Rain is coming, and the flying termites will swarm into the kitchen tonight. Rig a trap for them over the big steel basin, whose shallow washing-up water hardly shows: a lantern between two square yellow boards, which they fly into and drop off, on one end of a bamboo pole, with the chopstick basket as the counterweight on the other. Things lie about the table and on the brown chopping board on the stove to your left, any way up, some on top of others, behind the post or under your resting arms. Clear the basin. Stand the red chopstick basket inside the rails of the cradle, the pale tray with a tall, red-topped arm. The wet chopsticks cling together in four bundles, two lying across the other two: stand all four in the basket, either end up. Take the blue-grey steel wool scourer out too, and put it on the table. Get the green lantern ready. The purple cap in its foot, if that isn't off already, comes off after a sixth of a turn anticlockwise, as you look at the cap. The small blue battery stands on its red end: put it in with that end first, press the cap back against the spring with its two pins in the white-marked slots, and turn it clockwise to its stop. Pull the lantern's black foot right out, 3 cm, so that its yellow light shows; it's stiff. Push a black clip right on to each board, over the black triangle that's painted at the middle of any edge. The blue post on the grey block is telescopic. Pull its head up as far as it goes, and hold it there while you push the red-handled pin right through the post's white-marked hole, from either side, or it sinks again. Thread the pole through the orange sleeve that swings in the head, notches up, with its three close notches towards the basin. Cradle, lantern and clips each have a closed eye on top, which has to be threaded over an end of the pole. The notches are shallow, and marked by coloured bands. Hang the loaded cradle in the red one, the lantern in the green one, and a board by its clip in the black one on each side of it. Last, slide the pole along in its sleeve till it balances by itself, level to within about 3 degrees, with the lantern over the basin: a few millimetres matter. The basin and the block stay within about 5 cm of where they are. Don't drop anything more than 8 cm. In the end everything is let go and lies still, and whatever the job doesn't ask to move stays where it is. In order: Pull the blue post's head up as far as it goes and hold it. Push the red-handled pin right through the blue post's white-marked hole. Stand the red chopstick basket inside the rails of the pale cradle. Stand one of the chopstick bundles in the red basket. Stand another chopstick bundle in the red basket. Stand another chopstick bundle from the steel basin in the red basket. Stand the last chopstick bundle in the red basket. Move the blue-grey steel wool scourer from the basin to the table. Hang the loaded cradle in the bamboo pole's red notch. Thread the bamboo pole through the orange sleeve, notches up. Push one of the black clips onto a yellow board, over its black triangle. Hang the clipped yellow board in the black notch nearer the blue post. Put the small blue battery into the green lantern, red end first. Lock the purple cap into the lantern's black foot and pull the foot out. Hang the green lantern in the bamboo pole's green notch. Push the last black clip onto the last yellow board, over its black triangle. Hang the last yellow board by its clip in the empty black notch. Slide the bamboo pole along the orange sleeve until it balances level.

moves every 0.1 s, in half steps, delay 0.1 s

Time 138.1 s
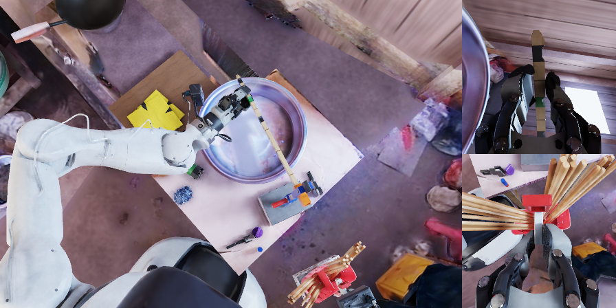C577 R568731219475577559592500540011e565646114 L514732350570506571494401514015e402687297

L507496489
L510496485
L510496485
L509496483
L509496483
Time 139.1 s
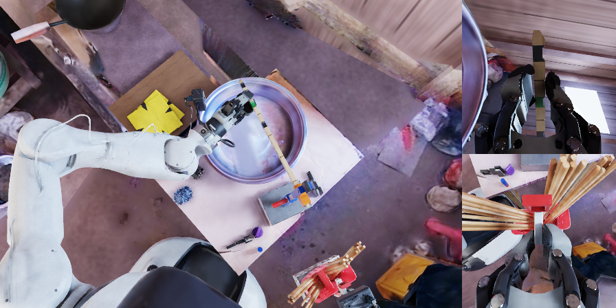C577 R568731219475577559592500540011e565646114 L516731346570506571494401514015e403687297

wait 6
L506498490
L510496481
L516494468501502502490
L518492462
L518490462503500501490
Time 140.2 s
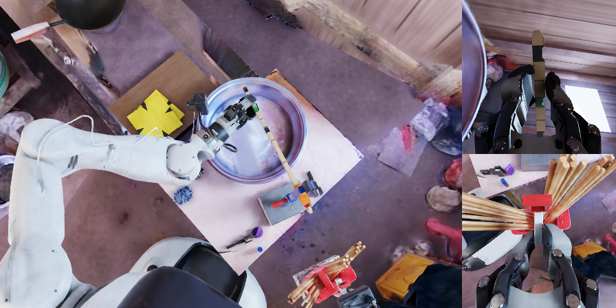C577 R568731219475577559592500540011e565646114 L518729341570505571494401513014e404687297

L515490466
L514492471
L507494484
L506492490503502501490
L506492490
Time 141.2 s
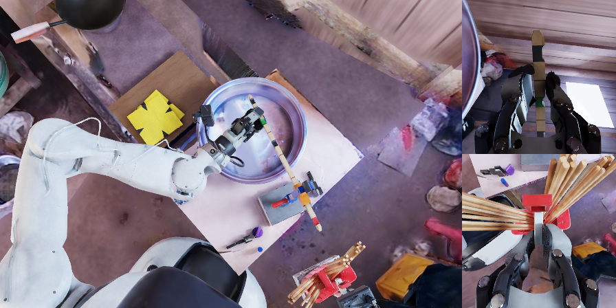C577 R568731219475577559592500540011e565646114 L522725332570503571495401509015e407688297

L502502496
hold
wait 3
L506494487
L512488472504500502490
L520482459505502501490
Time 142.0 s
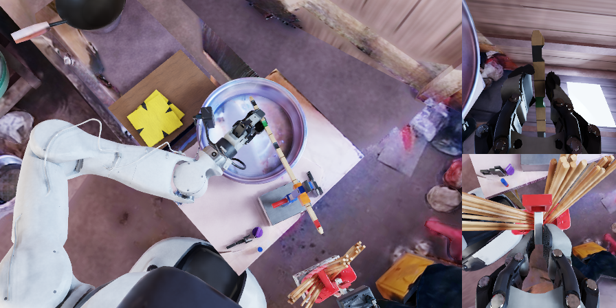C577 R568731219475577559592500540011e565646114 L523725330570503572496400508015e408689297

L521484456505502501490
L522484453506502503490
L522486453505502504490
L515492466
L512494472503502501490e509516495
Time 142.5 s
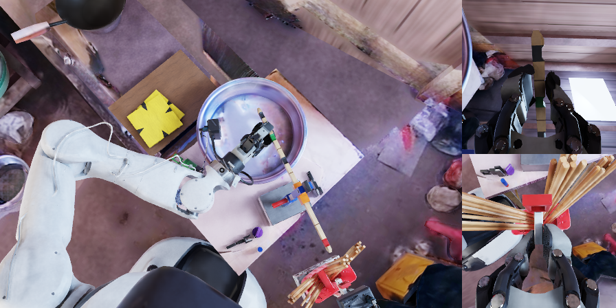C577 R568731219475577559592500540011e565646114 L528721320570502571499400504015e413691297

L511494475e509518492
L513496470503500501490
L508496482
L507498484
L505500485
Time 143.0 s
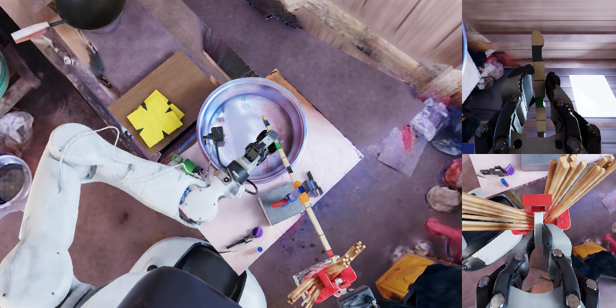C577 R568731219475577559592500540011e565646114 L530720315570500572499400501015e415693296

L506498483501502502490
L506498483
L507498484503500501490e501518490
L507498484e500522488
L502502492
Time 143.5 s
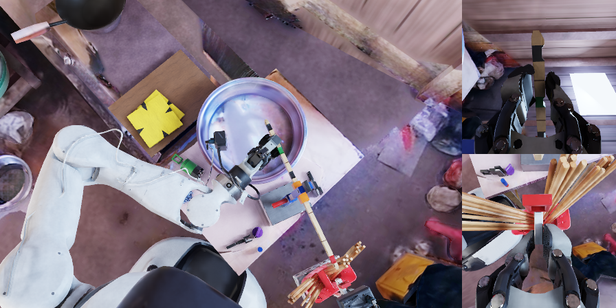C577 R568731219475577559592500540011e565646114 L531719312570499571500400499015e417695295

hold
hold
hold
L501500497500500500530
L501500497500500500530
L500500500500502500525
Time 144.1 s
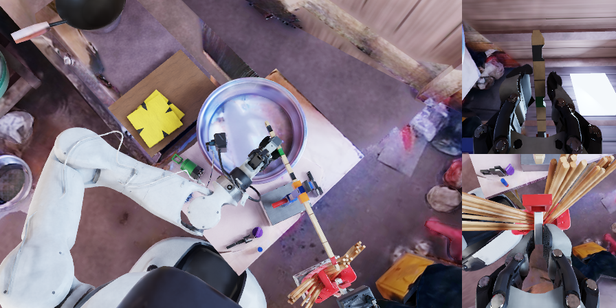C577 R568731219475577559592500540011e565646114 L531719311570499571500400499038e417696295

L500498500500500500507
hold
hold
hold
hold
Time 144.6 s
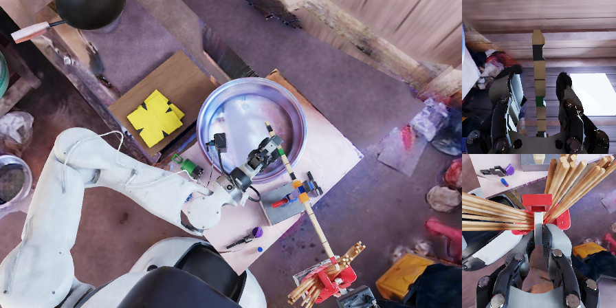C577 R568731219475577559592500540011e565646114 L531719311570499571500400499044e416696294

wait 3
L479500480
L457502460
L462508466
L464520505488498516540e451506491
L456524537480496525540e440492495
L453520559476492527540
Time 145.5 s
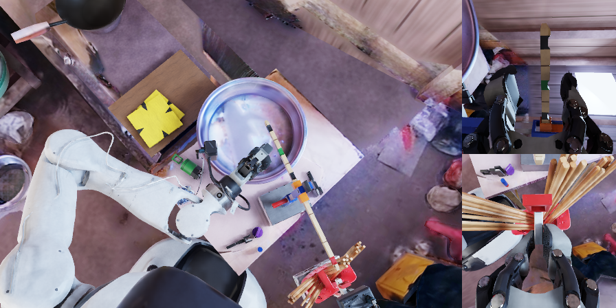C577 R568731219475577559592500540011e565646114 L522723309569512571510401507076e409696294

L463518565478494526540
L481500543489496513529
L477502545490494515514
L473520553482494524500
L479504549490496515500
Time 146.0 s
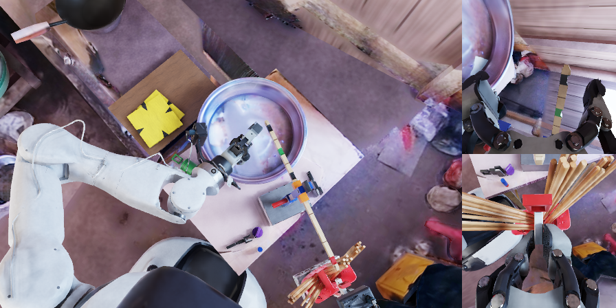C577 R568731219475577559592500540011e565646114 L515729320561539569530408525115e401690295

L477504548490496515500e483490498
L465524552482494524500e483490498
L471512546488492516500
L472512544490494515500
L463528549483494523500
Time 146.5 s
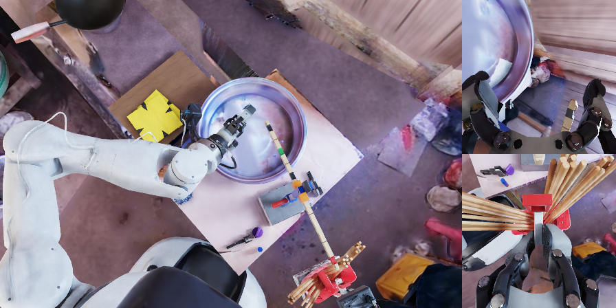C577 R568731219475577559592500540011e565646114 L510733329552556565543417536115e398686296

L468516548489494518500
L468516544490494515500
L457530545484494521500
L461524545488494519500
L462522542489494518500
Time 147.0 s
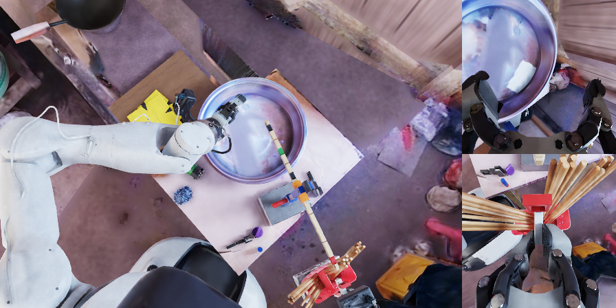C577 R568731219475577559592500540011e565646114 L502740338539571559555431547115e398683297

L454532540486494520500
L458530540488494519500e504504500
L456532537488494519500e507504500
L453540534484494521500
L453536534486494520500
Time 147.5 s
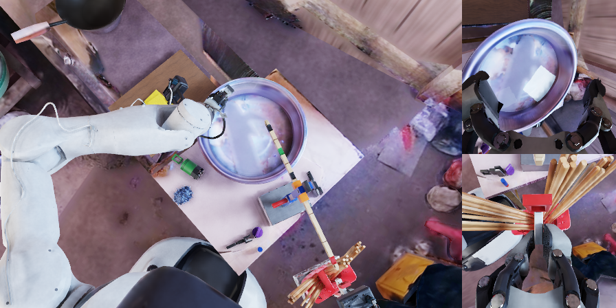C577 R568731219475577559592500540011e565646114 L490749347522584549564450558115e400682297

L451536531488494519500
L445540529485494522500
L448538525486494520500
L447536524488494519500e518478511
L440540520485494522500e520474511
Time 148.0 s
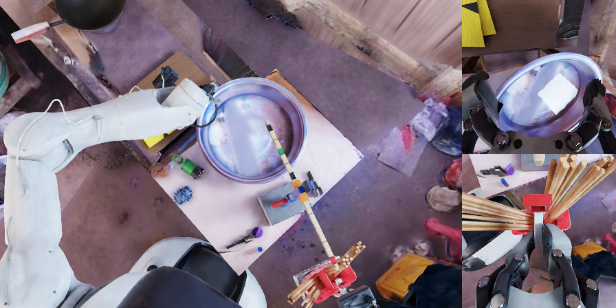C577 R568731219475577559592500540011e565646114 L478758352506592538569469566115e403681299

L440534523488496523500
L441534518489496520500
L435538512487494521500
L434538510487494521500
L433532511488496523500
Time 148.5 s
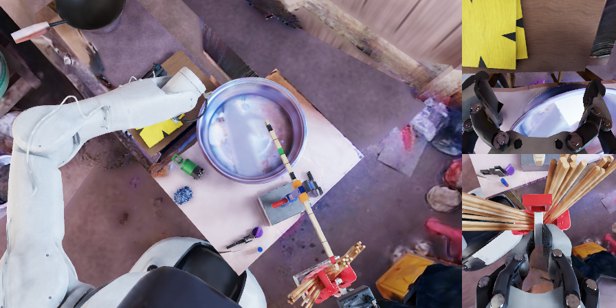C577 R568731219475577559592500540011e565646114 L463768355487596525570491571115e410676301

L429532509488496523500e547454510
L430528510491496524500
L449516511497498515500
L460514507497498511500
L463516503494498510500e535488501
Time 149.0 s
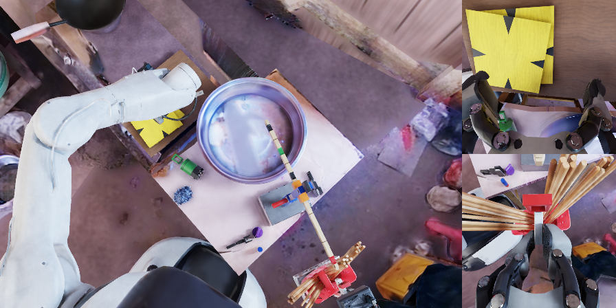C577 R568731219475577559592500540011e565646114 L450775355473595516568507573115e419669302

L464516505495498512500e541488499
L468508509497500511500
L474508508498500508500
L480508505500498507500
L480508502499498505500
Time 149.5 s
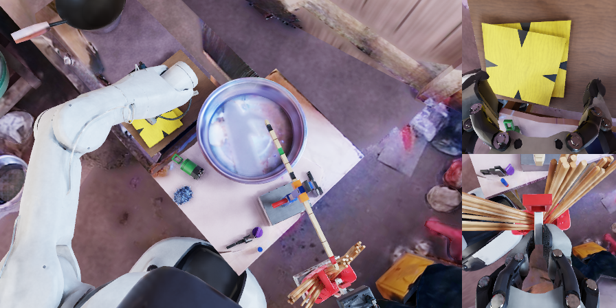C577 R568731219475577559592500540011e565646114 L445777355467593512567515573115e425667302

L482508501499500505500
L481506504499500505500e524496498
L485506502499500505500e528498496
L486502508
L492500507
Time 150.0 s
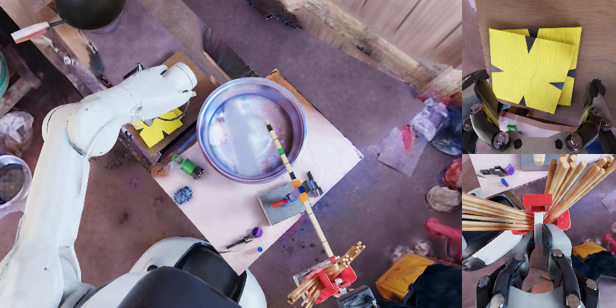C577 R568731219475577559592500540011e565646114 L441779354463592510566519573115e429667302

L498500504
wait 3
R495504519504500500490
R490508535507498500490
R485506538507496500490
R487504533
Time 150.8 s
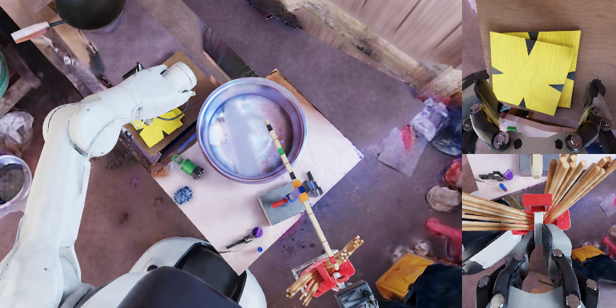C577 R567732224474575561591498540011e569649116 L441779355462592510566519573115e430667302

R490502527
R487498526
R486498524
R486498524
R486498524
